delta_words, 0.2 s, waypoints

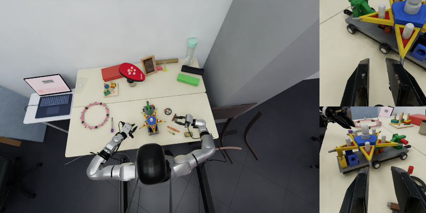R 101 873 252, -97 13 20, 20 0 98, 27. L -189 897 216, 53 50 68, 78 2 -62, 20. Camera 994, -2 93 38, 100 2 0

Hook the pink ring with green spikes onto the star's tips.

R right 0 tipaway 0 close 1 L left 39 down 2 away 8 tipaway 3 ccw 8 tipright 1 close 1
